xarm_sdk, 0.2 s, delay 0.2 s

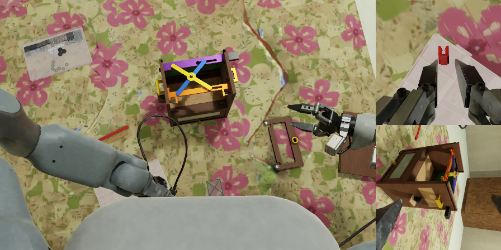R 354 -266 306, 31 88 -35, 19 30 93, 101. L 159 82 60, -14 -22 -97, -85 52 0, 19. Camera 97 6 1200, 26 0 -97, -2 -100 0
right.set_servo_cartesian([354.4, -266.0, 305.6, 110.5, -4.1, 159.3])
right.set_gripper_position(848)
left.set_servo_cartesian([159.2, 81.5, 60.3, 179.8, -15.1, -121.6])
left.set_gripper_position(163)

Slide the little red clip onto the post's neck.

right.set_servo_cartesian([354.4, -266.0, 305.6, 110.5, -4.0, 159.3])
right.set_gripper_position(849)
left.set_servo_cartesian([161.6, 83.1, 53.2, 179.9, -9.3, -121.1])
left.set_gripper_position(113)
